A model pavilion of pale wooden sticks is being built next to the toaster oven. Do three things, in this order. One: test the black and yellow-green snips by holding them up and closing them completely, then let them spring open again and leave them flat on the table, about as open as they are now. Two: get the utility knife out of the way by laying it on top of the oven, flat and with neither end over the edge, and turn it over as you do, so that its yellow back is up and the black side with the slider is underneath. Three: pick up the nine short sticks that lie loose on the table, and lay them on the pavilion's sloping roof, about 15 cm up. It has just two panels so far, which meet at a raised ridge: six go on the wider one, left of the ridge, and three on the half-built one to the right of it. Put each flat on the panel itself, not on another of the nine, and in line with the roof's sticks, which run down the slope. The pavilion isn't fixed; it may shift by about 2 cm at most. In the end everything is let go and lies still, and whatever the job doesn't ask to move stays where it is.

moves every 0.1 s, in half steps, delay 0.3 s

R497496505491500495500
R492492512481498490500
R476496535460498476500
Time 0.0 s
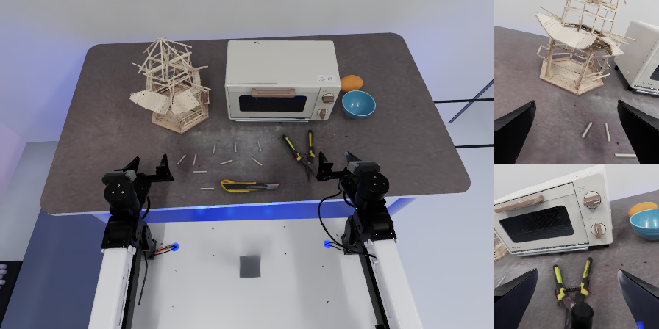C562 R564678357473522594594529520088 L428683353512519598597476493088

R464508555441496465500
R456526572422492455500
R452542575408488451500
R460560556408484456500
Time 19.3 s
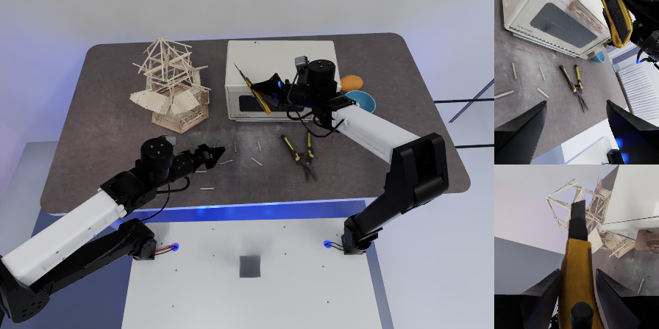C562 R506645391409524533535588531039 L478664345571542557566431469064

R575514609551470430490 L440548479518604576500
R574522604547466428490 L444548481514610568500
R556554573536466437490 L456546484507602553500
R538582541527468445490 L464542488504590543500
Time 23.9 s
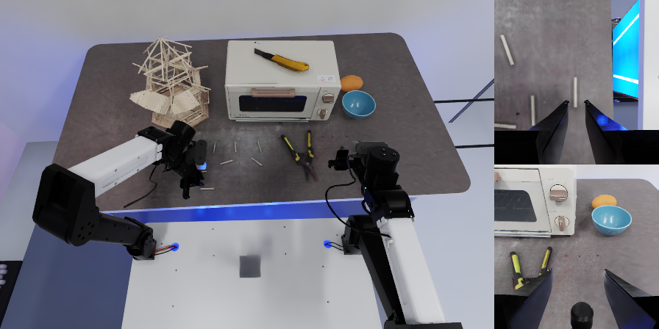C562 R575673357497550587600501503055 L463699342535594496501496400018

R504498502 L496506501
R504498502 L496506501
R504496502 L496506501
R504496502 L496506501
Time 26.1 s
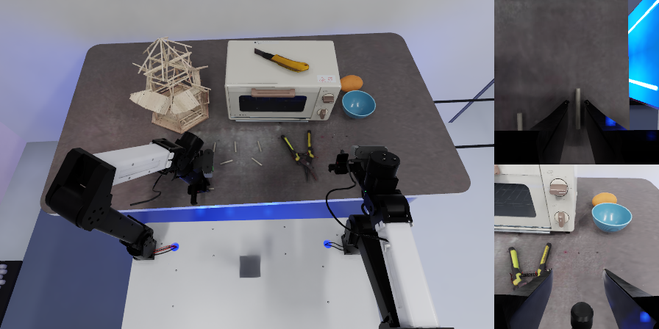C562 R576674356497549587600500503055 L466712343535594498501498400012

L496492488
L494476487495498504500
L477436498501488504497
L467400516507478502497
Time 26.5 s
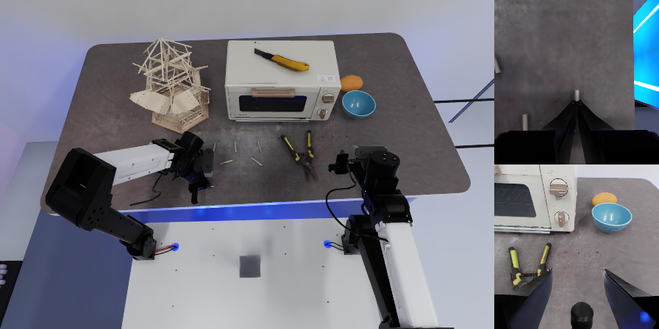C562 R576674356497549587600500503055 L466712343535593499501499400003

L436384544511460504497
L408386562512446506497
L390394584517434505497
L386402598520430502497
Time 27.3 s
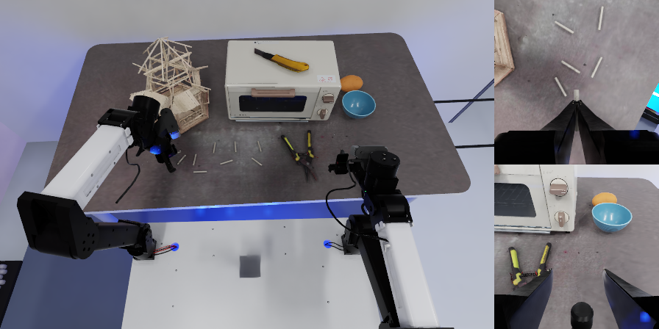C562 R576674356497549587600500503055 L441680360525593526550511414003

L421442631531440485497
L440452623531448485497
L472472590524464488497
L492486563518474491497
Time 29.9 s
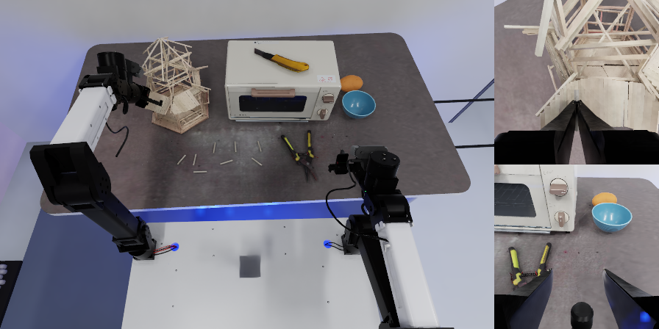C562 R576674356497549587600500503055 L418669401506578562593518468003

L504508499
L505506496498502501514
L505508496498502501505
L500496490
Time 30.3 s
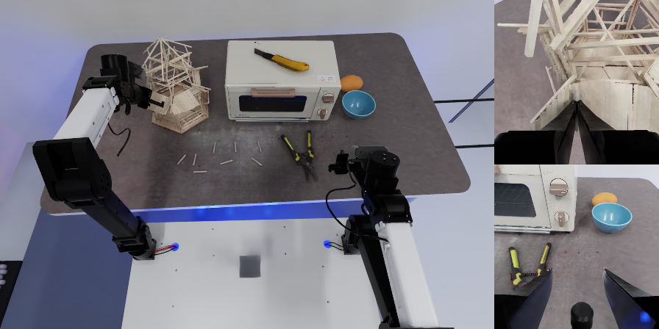C562 R576674356497549587600500503055 L418672403507578562593518468003

L495484481
L500472443496506501500
L506466412494510502500
L552494386485522504512
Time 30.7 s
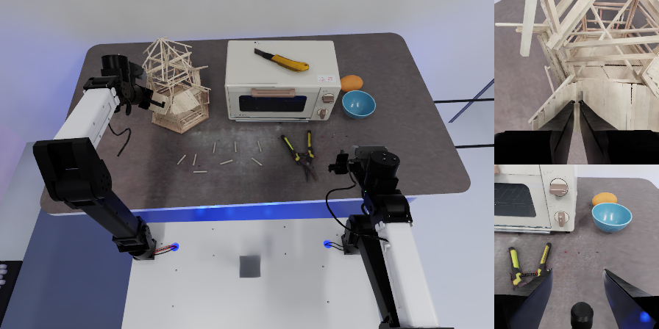C562 R576674356497549587600500503055 L419672402507578562593518468006

L593524376479532506512
L624550384472544507507
L630554397472548510500
L637562412471552508500
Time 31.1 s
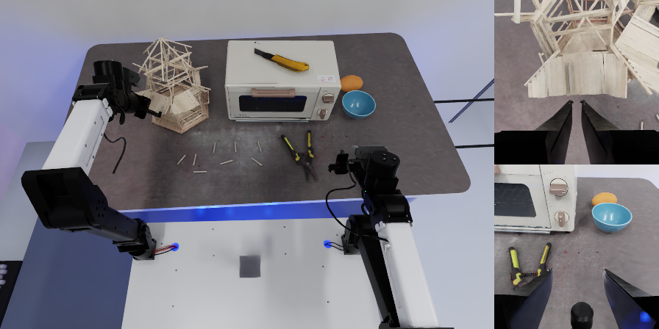C562 R576674356497549587600500503055 L423667386510581558590518460013

L640566422472552507500
L640576443474552503500
L640582456476552502500
L614584485480548498500
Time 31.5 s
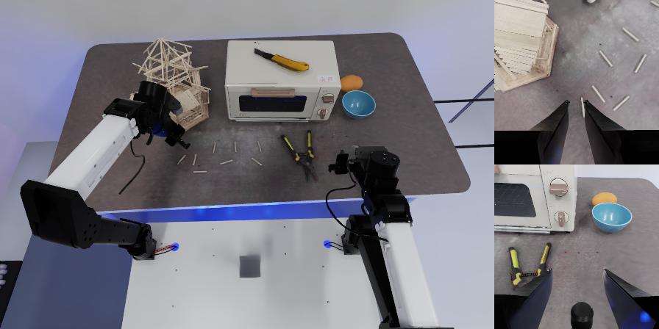C562 R576674356497549587600500503055 L449677369522590539571513431017

L590578507485542494500
L548558518492530493500
L524540511495522494500
L510516502497514497500
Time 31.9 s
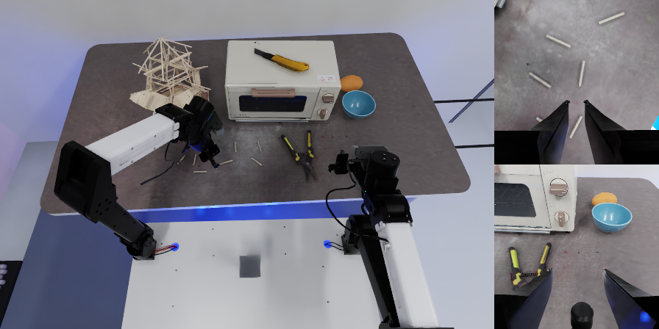C562 R576674356497549587600500503055 L473693363529595516546501411017

L504504499499506498500
L503498497
L502498496
hold
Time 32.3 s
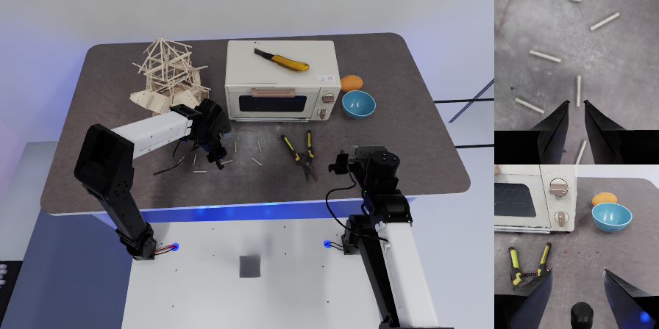C562 R576674356497549587600500503055 L477700366532594510535498406017

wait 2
L502510496499504498500
L503520497
L507542499499506498500
L512558498
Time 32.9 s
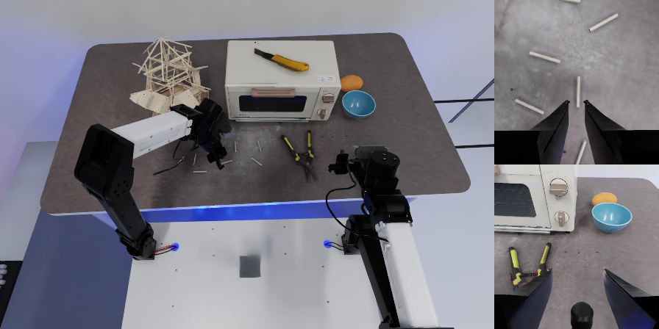C562 R576674356497549587600500503055 L478700366532594509535497406017

L512554498
L511542501
L507526502
L502518499
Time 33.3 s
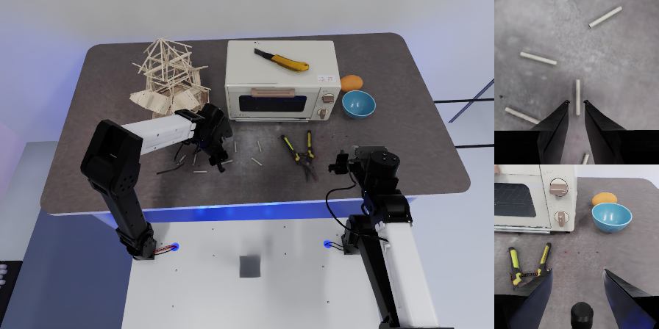C562 R576674356497549587600500503055 L479707366533594508532497405017

L499510496498500501482
L499510496498500501482
L499508496498500501493
L499506496
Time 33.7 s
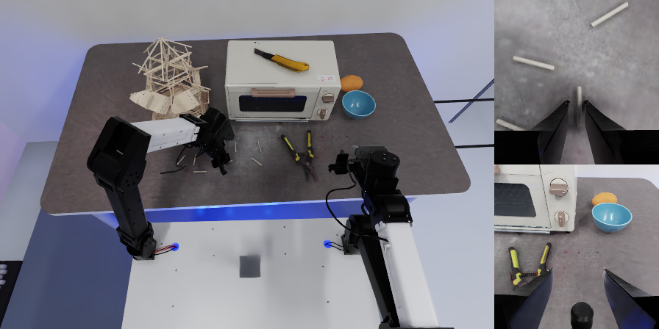C562 R576674356497549587600500503055 L480711367534594509532497405012

L499492496
L497480497
L492440499501492502497
L488404504504486502497
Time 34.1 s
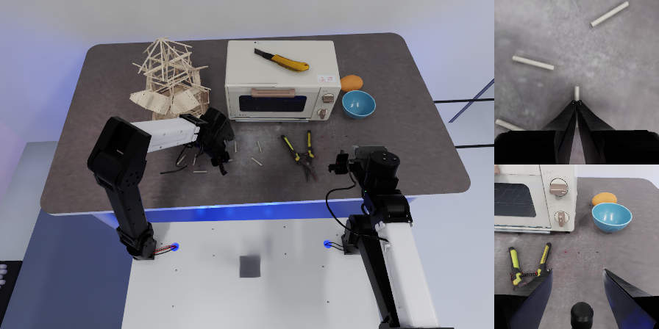C562 R576674356497549587600500503055 L480711367534594508532497405003

L470374514507476502497
L453364518508466504497
L427366528508458504497
L411372536511454504497
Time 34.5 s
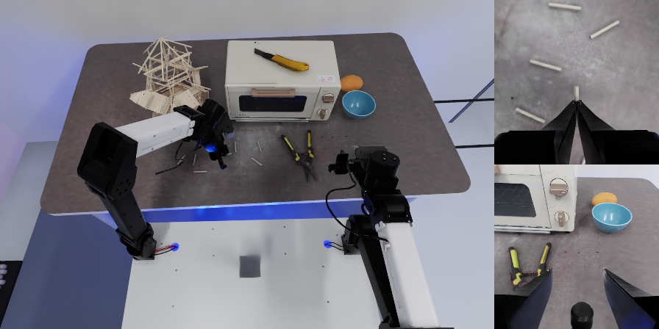C562 R576674356497549587600500503055 L479698367534593512535499406003

L388392547511452501497
L378404553514452499497
L366430560515452496497
L362448565516454495497
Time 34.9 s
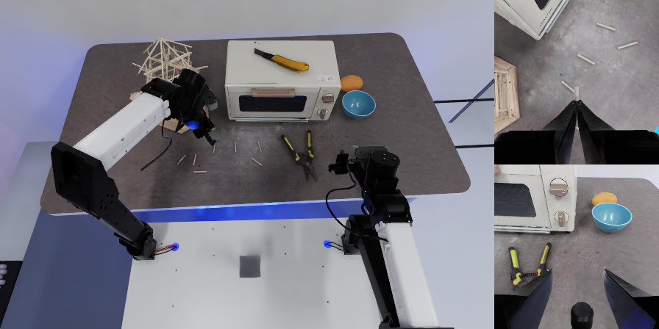C562 R576674356497549587600500503055 L467672374529592527557506418003

L361478569518458493497
L366496576520460489497
L390524571518466491497
L414544565516472492497
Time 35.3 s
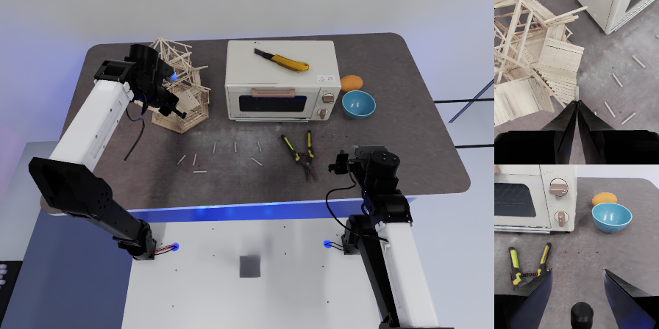C562 R576674356497549587600500503055 L442660385521587544580511441003

L457542548512480493497
L485528535511486494497
L500512518507492497497
L500504510
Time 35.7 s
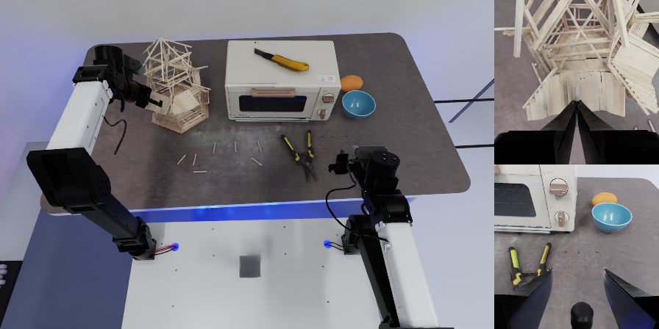C562 R576674356497549587600500503055 L422666396514582556591511460003

L498500504
L497500503
L497502503
hold
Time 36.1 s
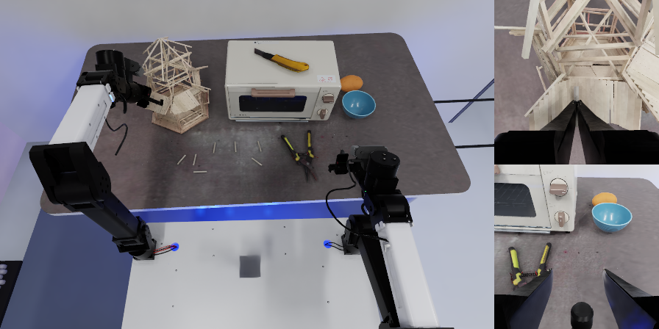C562 R576674356497549587600500503055 L421668399514579559593511464003

hold
hold
hold
hold
hold
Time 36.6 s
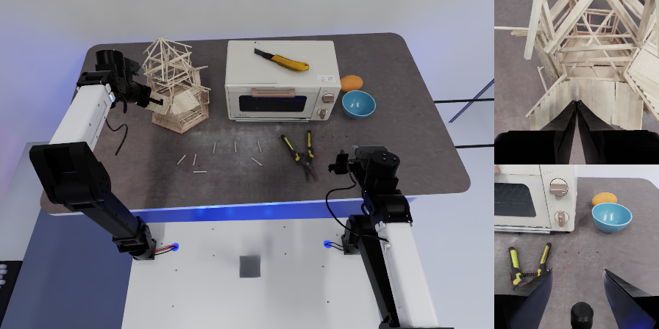C562 R576674356497549587600500503055 L421668400513579560593511465003

L504500499
L507502497
L512508498
L513512500
L508516504
L505520506
L501514507
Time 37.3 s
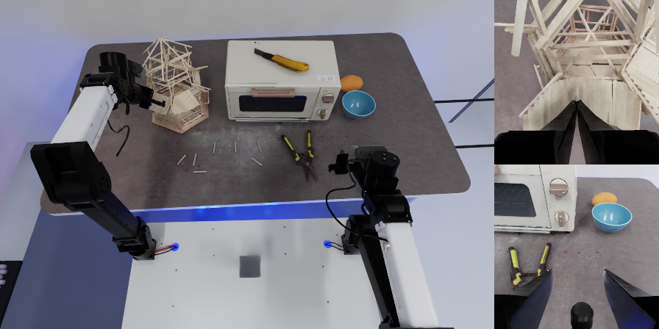C562 R576674356497549587600500503055 L422670399513580559593511465003

L501512507
L498504504
hold
L498498501500502500514
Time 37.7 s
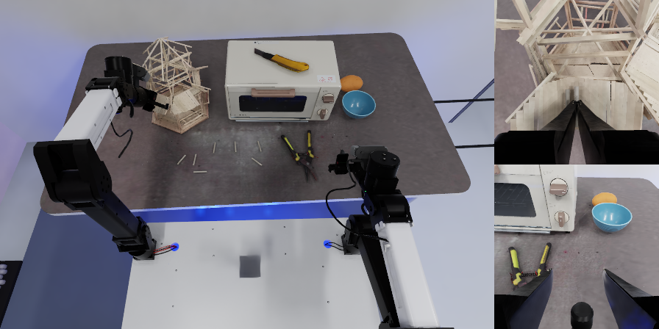C562 R576674356497549587600500503055 L423673400513579559593511465003

L498500501500502500505
L497488493
L494476487
L500464449497510505500
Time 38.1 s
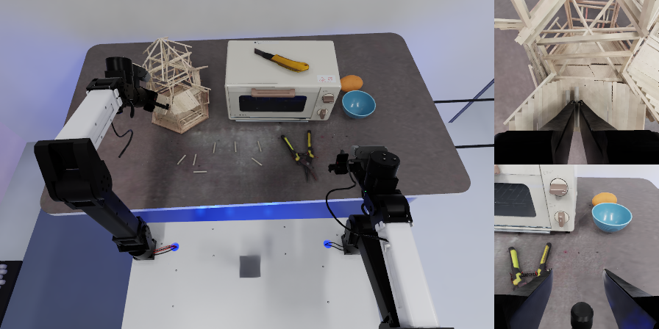C562 R576674356497549587600500503055 L423674401513579559593511465008

L507460417492518509500
L540494385483538517512
L569532366473556524512
L593562368466574528507
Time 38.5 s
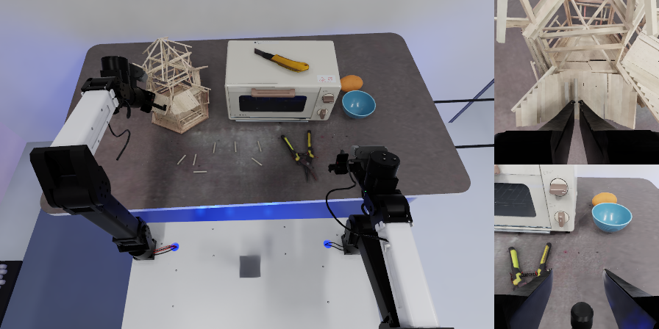C562 R576674356497549587600500503055 L423670395513580558592512463006

L597568375464584529500
L600582391466590525500
L600588401467590519500
L582592436472580510500
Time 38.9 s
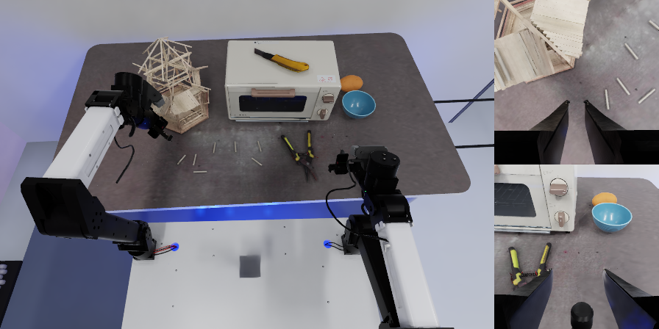C562 R576674356497549587600500503055 L436675373519590539570515431017

L565592460477572503500
L536568484486552499500
L519544495490536498500
L509518498495518497500
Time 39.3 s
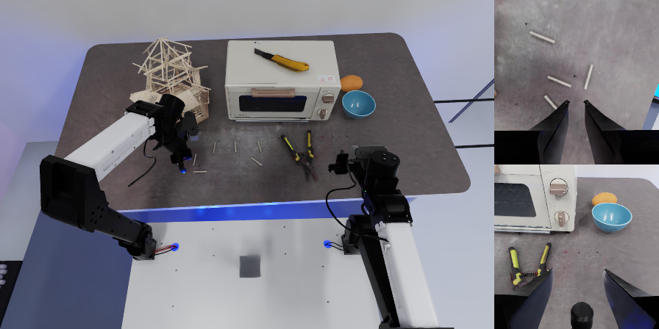C562 R576674356497549587600500503055 L453692359521597508524503403017

L505504496496508495500
L503496497
L503496497
L503496495
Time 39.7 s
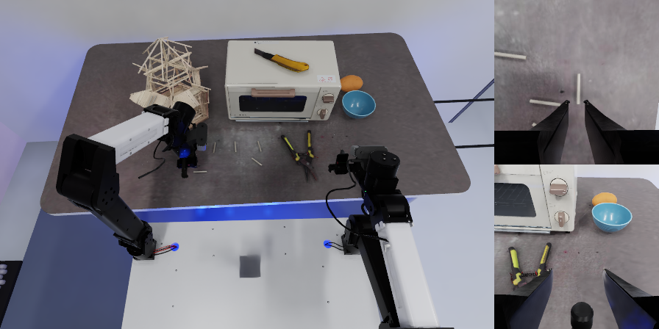C562 R576674356497549587600500503055 L456700358521598498504497400017

L503496495
L502496496
hold
hold
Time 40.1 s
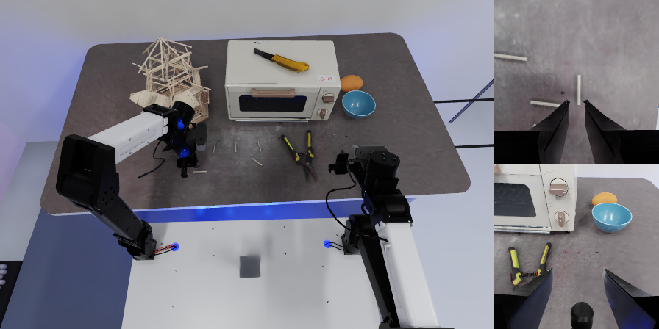C562 R576674356497549587600500503055 L457700358522597498504497400017

hold
hold
hold
L500510500
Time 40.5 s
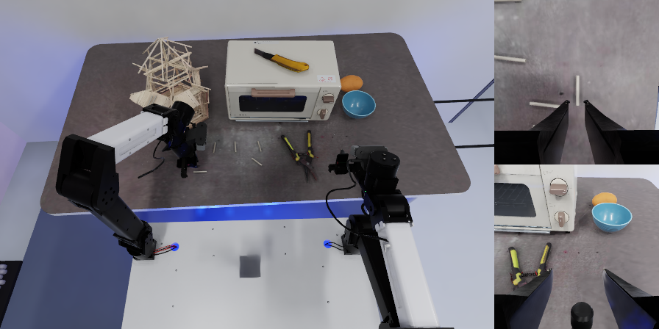C562 R576674356497549587600500503055 L457700358523597497503496400017

L500522497
L502544496500502500500
L503562495
L506556498
L508544501
L507528502
L503518500
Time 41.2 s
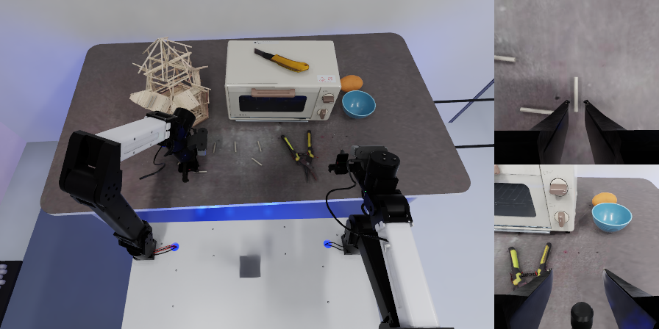C562 R576674356497549587600500503055 L457707357523597497503496400017

L500510497498500501482
L499510496498500501482
L499508496498500501493
L499506496
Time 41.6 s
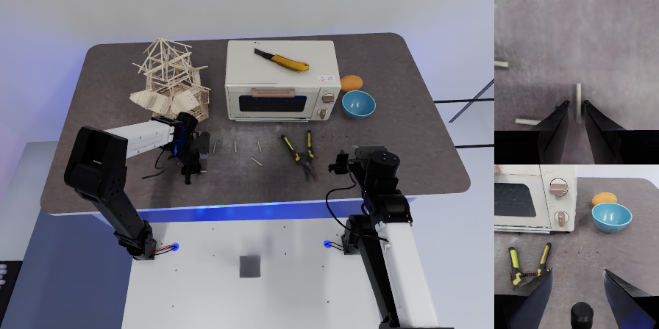C562 R576674356497549587600500503055 L458711358523597498502497400012

L499492493
L498480491498496501500
L485446484503482503497
L475418482507468502497
L445398496511442501497
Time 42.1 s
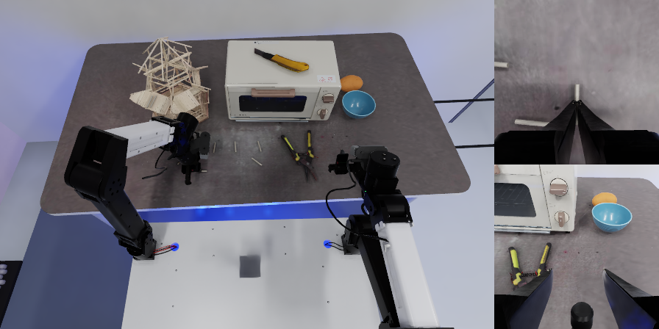C562 R576674356497549587600500503055 L458711358523597497502497400003

L420394513514422499497
L403398545518406493497
L401404565520400486497
L404418588520404481497
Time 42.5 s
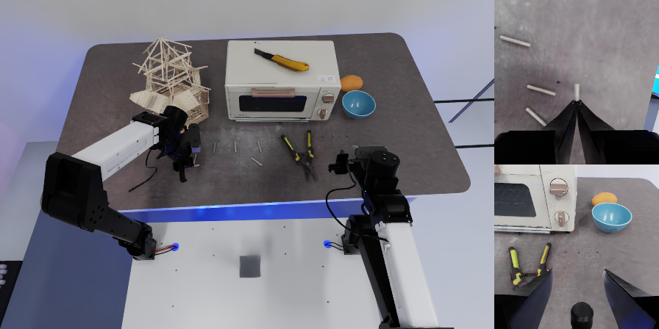C562 R576674356497549587600500503055 L452695356524597509525503403003

L410424602522410477497
L424436619521430478497
L435442630518448481497
L463462623511470488497
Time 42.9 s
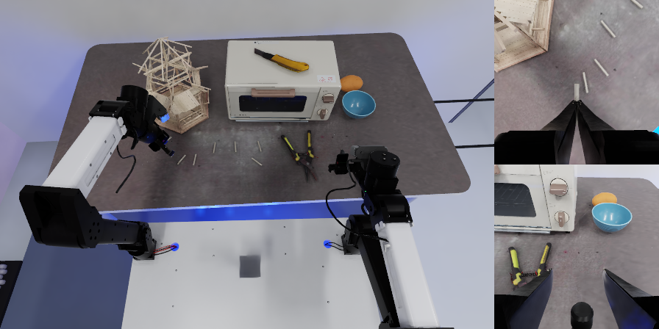C562 R576674356497549587600500503055 L434677367519592534576508435003

L484478611506486495497
L501494577502494499497
L506504549
L505504522
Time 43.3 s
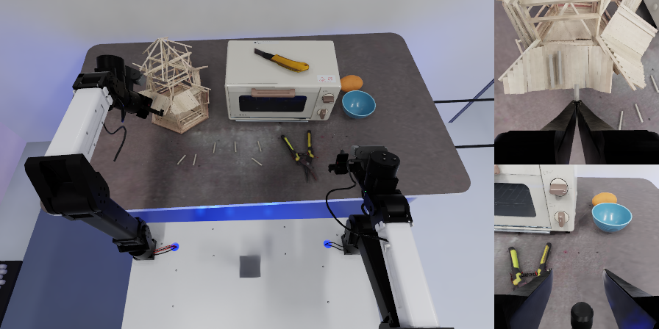C562 R576674356497549587600500503055 L424669389516587547592504461003

L499502511
L495498507
L495498507
L495498507
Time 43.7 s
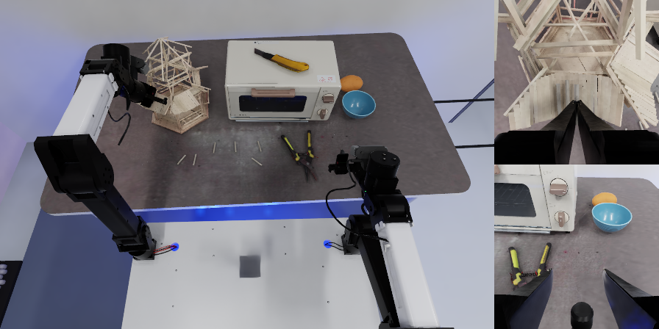C562 R576674356497549587600500503055 L425669397517587547592503462003

L495498507
L498498504
hold
hold
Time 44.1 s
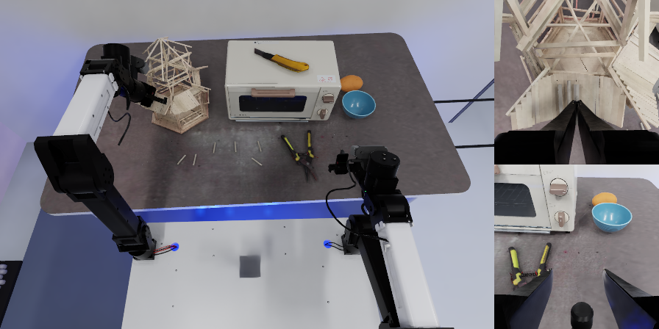C562 R576674356497549587600500503055 L425669397516587547593504463003

hold
L501504502
L503510503
L505520506
L505530506
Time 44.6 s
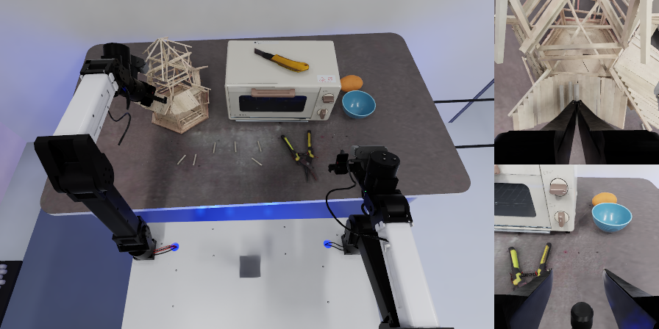C562 R576674356497549587600500503055 L424669398515586548593504463003

L504528505
L501520504
L498512501
L497508500
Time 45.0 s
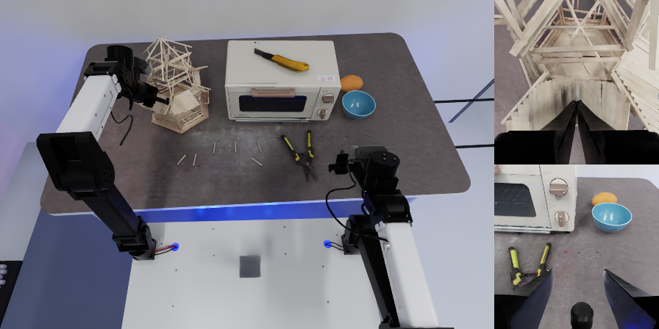C562 R576674356497549587600500503055 L425672399515586548593504463003

L497506497500500500514
L499506498500500500505
L496494488
L491482479
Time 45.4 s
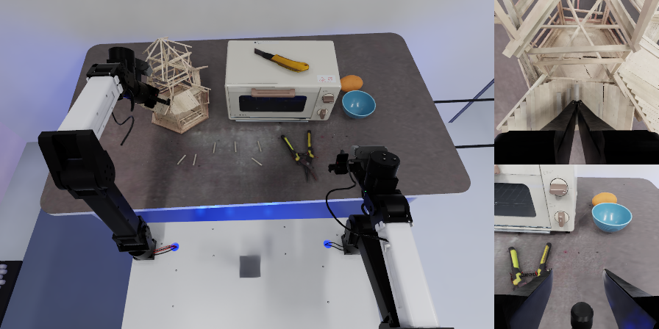C562 R576674356497549587600500503055 L425673400515586549593504463004

L496472441
L504470409
L550498387496500498511
L590528386494498499511
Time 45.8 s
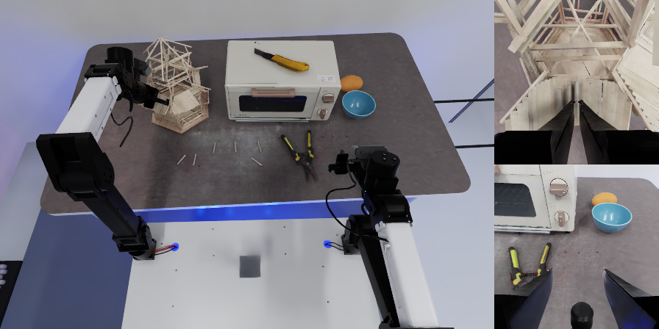C562 R576674356497549587600500503055 L425671398515586549593505464006

L624556405490490498507
L631564430487480497500
L633578461485470497500
L630588482482464497500
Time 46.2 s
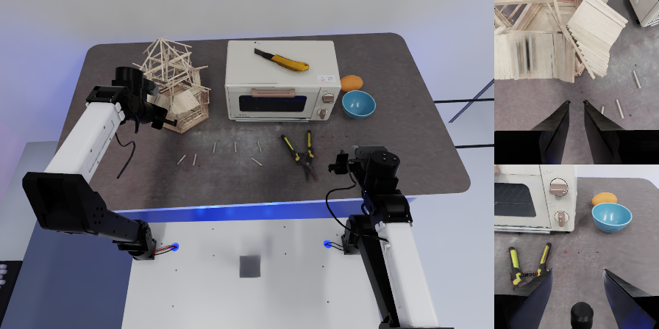C562 R576674356497549587600500503055 L436672377515587547593504463016

L597592512483462498500
L569586531487466497500
L531558534493474498500
L510540522497484500500
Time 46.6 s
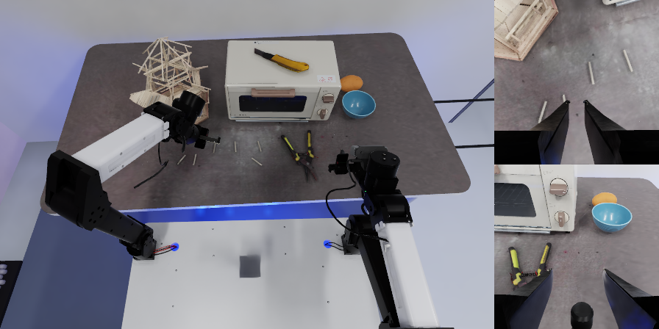C562 R576674356497549587600500503055 L462688369510592537597500475017

L500516510500492500500
L498504507
L497498503
L496500501
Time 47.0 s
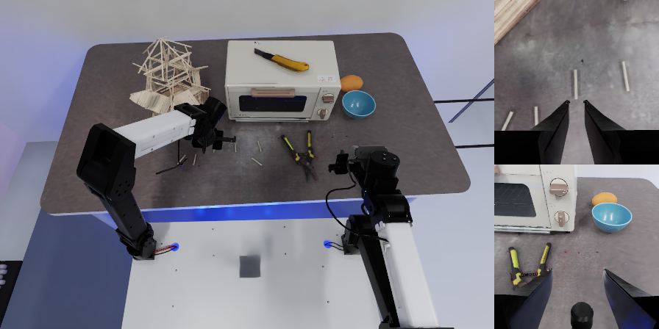C562 R576674356497549587600500503055 L469699374506594533599498488017

L496500501
L496500501
L496500501
hold
hold
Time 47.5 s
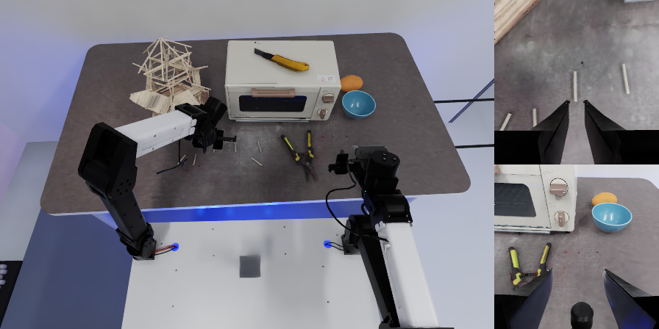C562 R576674356497549587600500503055 L469700374506594534599498489017

hold
L500510503
L501522507
L503544516
L504560520
